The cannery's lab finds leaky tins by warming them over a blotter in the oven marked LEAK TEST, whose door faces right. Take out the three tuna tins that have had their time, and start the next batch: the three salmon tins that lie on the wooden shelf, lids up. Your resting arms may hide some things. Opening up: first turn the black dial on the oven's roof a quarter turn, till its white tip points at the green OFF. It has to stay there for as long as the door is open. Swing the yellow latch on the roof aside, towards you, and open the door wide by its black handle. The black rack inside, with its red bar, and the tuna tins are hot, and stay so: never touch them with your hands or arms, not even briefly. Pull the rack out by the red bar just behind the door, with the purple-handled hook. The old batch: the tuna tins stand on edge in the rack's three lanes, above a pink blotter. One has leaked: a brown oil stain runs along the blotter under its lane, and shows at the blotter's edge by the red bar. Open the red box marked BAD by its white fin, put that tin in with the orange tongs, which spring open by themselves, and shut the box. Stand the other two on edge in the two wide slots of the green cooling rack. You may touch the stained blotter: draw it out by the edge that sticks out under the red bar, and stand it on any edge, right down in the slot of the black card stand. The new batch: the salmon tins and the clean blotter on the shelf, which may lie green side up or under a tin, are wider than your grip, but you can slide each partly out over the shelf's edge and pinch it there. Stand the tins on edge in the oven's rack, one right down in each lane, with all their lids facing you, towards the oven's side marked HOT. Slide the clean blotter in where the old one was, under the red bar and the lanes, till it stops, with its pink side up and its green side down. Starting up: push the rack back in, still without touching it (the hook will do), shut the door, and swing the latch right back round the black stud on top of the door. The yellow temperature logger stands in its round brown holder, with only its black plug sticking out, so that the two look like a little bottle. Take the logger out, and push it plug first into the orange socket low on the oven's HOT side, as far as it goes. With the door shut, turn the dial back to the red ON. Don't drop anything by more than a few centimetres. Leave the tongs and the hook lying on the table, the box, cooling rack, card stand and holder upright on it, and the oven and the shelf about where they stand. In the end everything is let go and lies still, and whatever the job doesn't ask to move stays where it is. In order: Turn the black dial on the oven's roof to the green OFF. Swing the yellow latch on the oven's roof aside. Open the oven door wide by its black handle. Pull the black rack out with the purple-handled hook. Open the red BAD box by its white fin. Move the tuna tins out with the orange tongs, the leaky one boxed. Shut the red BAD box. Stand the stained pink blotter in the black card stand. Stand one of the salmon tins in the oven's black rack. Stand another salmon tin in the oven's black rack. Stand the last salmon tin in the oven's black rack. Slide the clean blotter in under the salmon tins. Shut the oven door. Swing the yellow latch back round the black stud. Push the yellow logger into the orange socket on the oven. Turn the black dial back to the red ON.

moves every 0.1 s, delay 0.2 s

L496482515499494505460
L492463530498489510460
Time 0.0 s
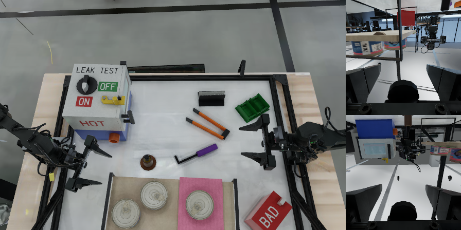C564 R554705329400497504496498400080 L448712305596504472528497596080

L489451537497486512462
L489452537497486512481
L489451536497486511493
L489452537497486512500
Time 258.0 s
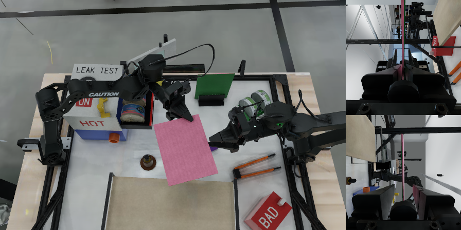C564 R525683319403501475498400502031 L515683334564500423500600499003

R496499500
R496498499
R495499499
R495499499
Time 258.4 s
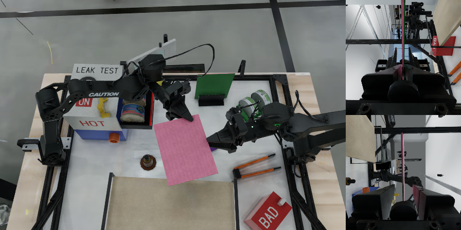C564 R523683319403501475498400502031 L515683334564500423500600499003

R495499499
R495498499
R495499499
R495499499
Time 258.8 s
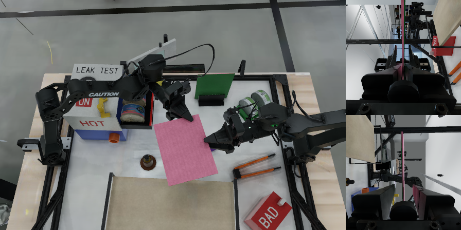C564 R521683318403501475498400502031 L515683334564500423500600499003

R497499499
R499499500500500500470
R500499500500500500470
R500499500500500501483
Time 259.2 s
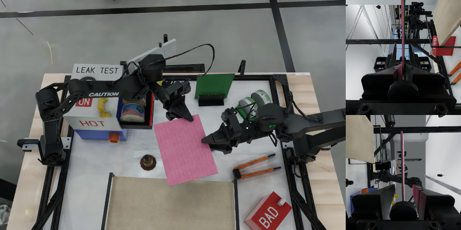C564 R520683318403501475498400502018 L515683334564500423500600499003

hold
hold
hold
hold
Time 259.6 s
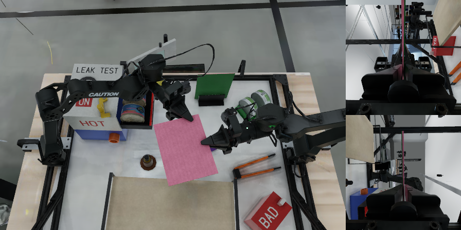C564 R520683318403501475499400501002 L515682334564500423500600500003

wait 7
L500500501500500500525
L500500500500501500525
L500500500500500500518
hold
hold
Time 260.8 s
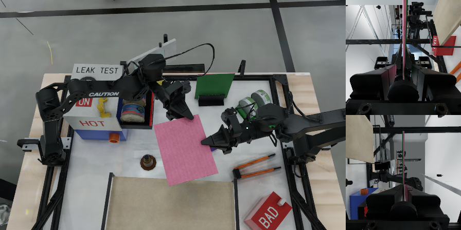C564 R520682318403501475499400501003 L515682334563500423500600500026

hold
hold
L496499505
L492498509
L491498512
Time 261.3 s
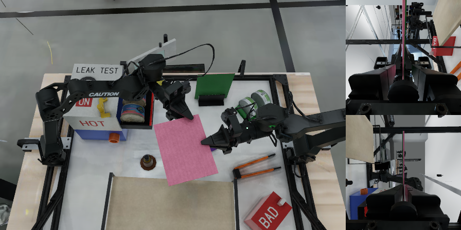C564 R520682318403501475499400501003 L514682335564500423500600500026

L492496511
L493495511500499500500
L493494512501498500500
L495495509
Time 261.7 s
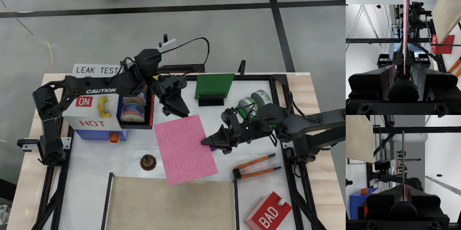C564 R520682318403501475499400501003 L511681339564499423500600499026

L499483515502494500500
L502470524503488500500
L502462531504484501500
L503463531504484501500
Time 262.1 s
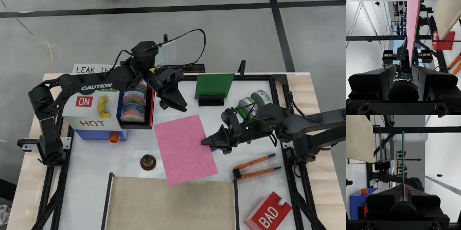C564 R520682318403501475499400501003 L510674346570502429499600502026

L502475517503491500474
L501489505501497500474
L501499500500500500486
hold
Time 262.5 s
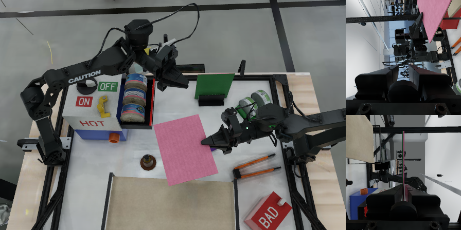C564 R520682318403501475499400501003 L511664354580505440498600506000

hold
hold
hold
hold
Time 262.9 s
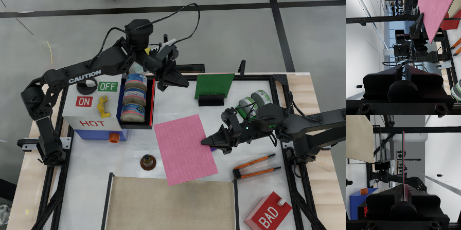C564 R520682318403501475499400501003 L512665354580505440498600506000

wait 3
L501500502500499500500
L503502509501496501500
L507504517503491502500
L509507527506486503500
L510511536509483505500
L508516544511480507500
L505520550513478510500
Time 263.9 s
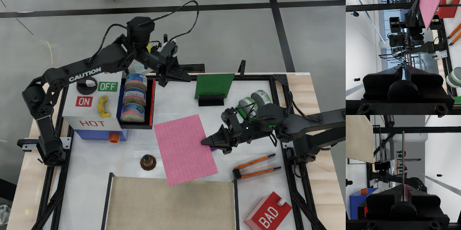C564 R520682318403501475499400501003 L515668364588513455492599513000

L499524553515478513500
L490527556517478517500
L482530556519479520500
L473531554519481524500
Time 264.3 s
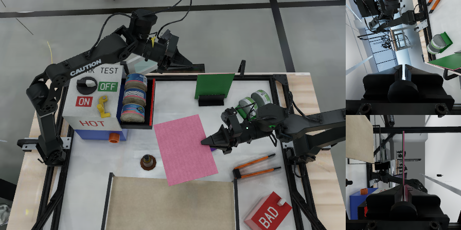C564 R520682318403501475499400501003 L515677385592536487469591528000

L465531550519484527500
L457529546519487529500
L452526540517490530500
L449521534515493530500
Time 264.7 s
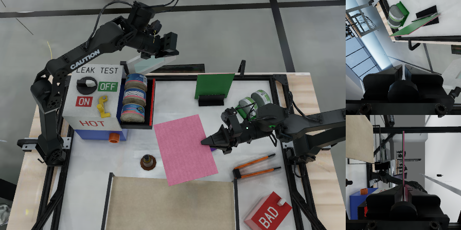C564 R520682318403501475499400501003 L501690405573566519433563539000

L448517528512495530500
L450512521510497528500
L455509516508498525500
L463505512506499521500
